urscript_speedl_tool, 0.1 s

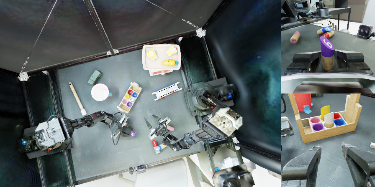R 44 899 -49, -66 31 68, 72 0 70, 29. L -44 958 -156, 83 21 -51, -53 4 -85, 23. Camera 1002, 0 100 9, 100 0 0

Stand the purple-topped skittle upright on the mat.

speedl(in_tool([0.000, 0.000, 0.000, 0.00, 0.00, 0.00]), a=5) # right
rq_move(133) # right
speedl(in_tool([0.000, 0.000, 0.000, 0.00, 0.00, 0.00]), a=5) # left
rq_move(254) # left
